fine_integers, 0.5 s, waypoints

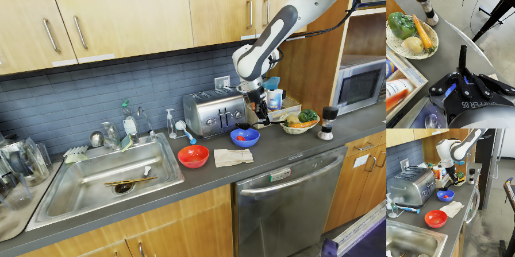R 544 -28 116, -28 -20 -94, -58 82 0, 20. Camera -24 598 493, 83 -37 -42, -46 -88 -12
54430,-2754,11603,8521,-26731,1567,2014

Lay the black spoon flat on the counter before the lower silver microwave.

42488,-12072,21288,1186,-29156,2135,0
